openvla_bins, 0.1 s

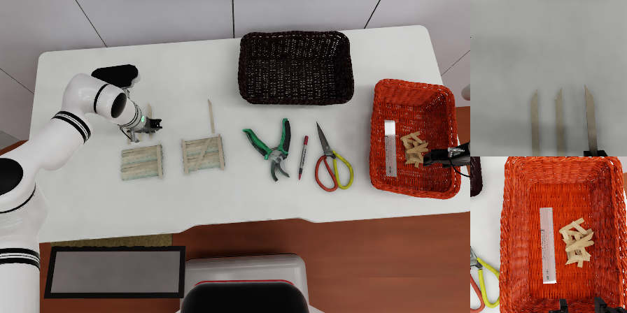R 446 13 710, 3 20 98, 99 9 -5, 35. L -232 -74 880, 0 8 100, 99 -12 1, 8. Camera 853, -2 -28 -96

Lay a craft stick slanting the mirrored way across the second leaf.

128 128 128 128 128 128 140 128 135 123 128 128 127 23
